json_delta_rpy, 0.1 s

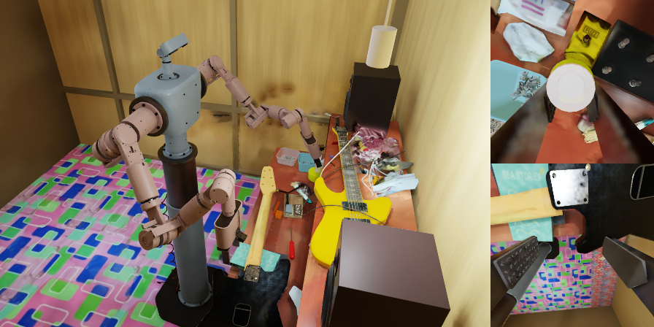R 431 -417 172, 4 -2 -100, -1 -100 2, 82. L 609 358 99, 33 19 -92, 49 -87 0, 27. Camera 781 -1244 1170, -28 78 -56, 94 34 0

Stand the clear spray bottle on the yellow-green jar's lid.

{"left": {"position": {"x": -0.6, "y": 0.2, "z": -1.0}, "grip": 0.27}}
